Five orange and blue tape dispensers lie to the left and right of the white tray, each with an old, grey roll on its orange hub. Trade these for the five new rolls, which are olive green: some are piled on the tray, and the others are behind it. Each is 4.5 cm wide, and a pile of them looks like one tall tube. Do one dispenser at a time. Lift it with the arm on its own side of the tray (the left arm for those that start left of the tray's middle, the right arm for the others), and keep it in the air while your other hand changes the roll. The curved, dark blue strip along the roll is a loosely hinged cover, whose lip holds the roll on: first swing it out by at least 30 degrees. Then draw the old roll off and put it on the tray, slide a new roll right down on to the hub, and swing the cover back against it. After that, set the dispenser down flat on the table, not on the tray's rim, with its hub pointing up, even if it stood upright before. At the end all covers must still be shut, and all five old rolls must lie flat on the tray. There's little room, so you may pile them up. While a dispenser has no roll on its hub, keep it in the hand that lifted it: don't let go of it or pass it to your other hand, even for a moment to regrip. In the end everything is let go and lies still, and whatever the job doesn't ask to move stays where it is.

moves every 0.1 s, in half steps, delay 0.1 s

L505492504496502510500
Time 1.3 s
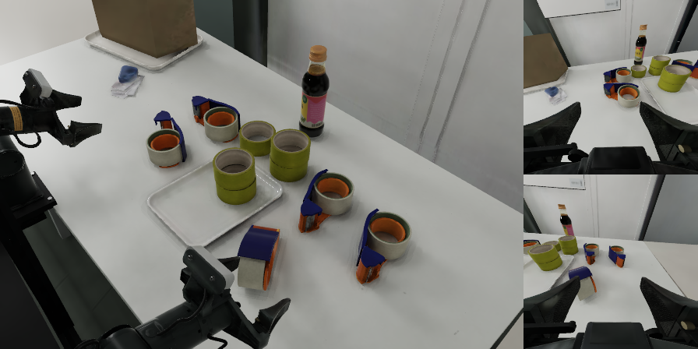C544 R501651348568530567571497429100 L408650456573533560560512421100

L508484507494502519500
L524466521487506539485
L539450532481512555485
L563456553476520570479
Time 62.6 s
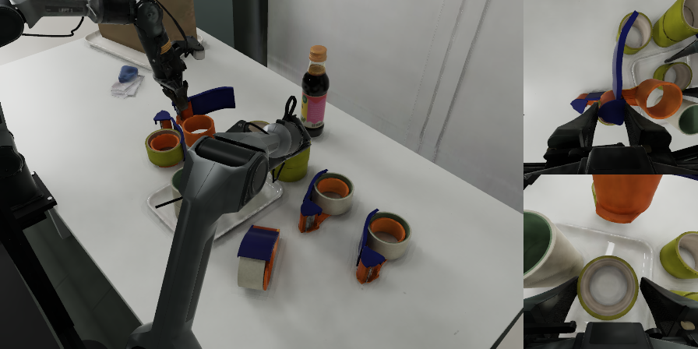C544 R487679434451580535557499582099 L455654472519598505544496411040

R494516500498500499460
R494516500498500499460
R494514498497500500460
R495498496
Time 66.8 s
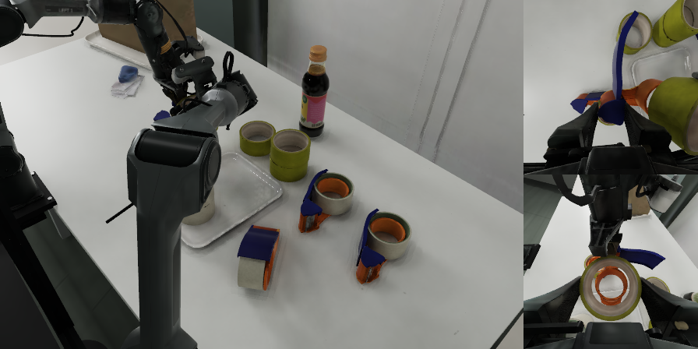C544 R467646450459564565583495556090 L455654472519598505544496411040

hold
R499502502
R499504502499500502490
R499506504
R498506506
R496506507
R493504508497500500490
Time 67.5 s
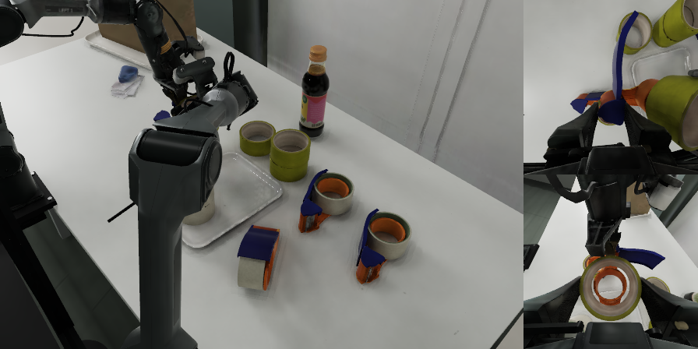C544 R467647450459564565583496556090 L455654472519598505544496411040

R495506509
R493508508
R495514506494500498490
R497518503493500496490
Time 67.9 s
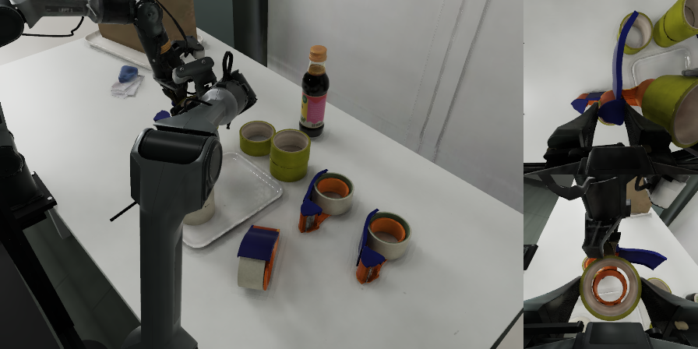C544 R467648452460565565583496556090 L455654472519598505545496411040

R497524503485502492490
R499528502481502488490
R500524500482502490490 L501500496
R501522498484500491490 L501500496
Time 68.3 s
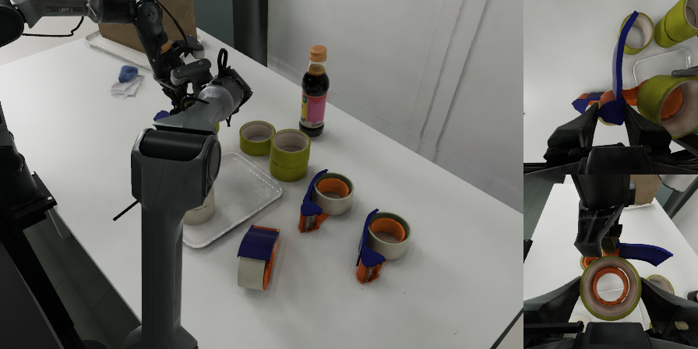C544 R466651453463570561583496555090 L455655473519598505545496411040

R497522497487500494490
R498522496487500494490
R498520496487500494490
R498518496490498496490
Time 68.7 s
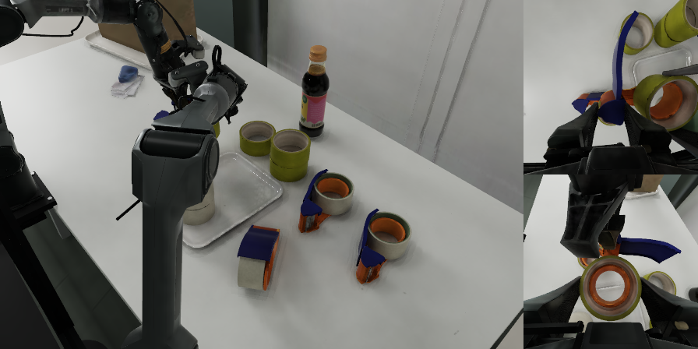C544 R466654453467576556584496555090 L455655473519598505545496411040

R498516496493498496490
R498512496
R497508495
R497504495
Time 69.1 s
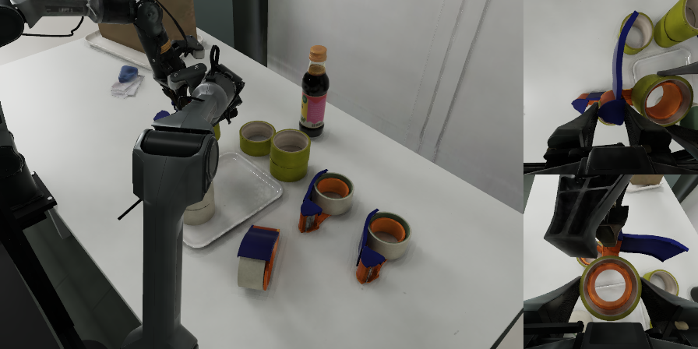C544 R466656454469578554583496555090 L455655473519598505545496411040

R498504493
R500504494
R500504494
R500504494
R498502496
R498502496
R498502496
R498502496
R500502497
hold
R500502497499500502514
R498500499499500502511
R500500500500500500509
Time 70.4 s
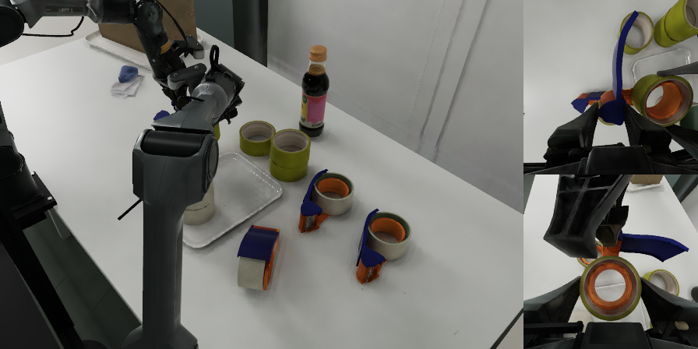C544 R466657453468579553583496555095 L455655472519598505545496411040

hold
R502498504
R502498504
R505488497
R508480491
R518458473
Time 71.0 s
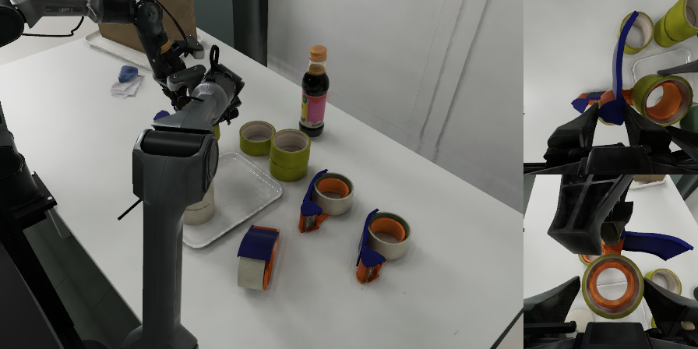C544 R466657452468579552583497556099 L455655472519598505545496411040

R529442459
R544430435 L501494517510504495490
R552424420 L502486534521508492490
R555430407 L503462569546518482490
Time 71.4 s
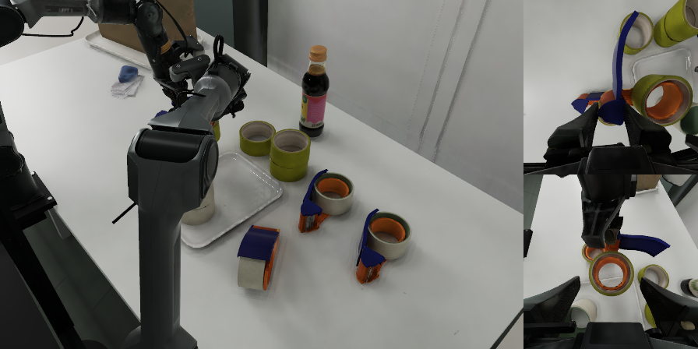C544 R470647446469579553584496555099 L455655473520598506544496410040

R551438403 L503438599568524474490
R537456418 L502408616586532469490
R523468438 L503388620596536467490
R508484464 L503376599597540471490
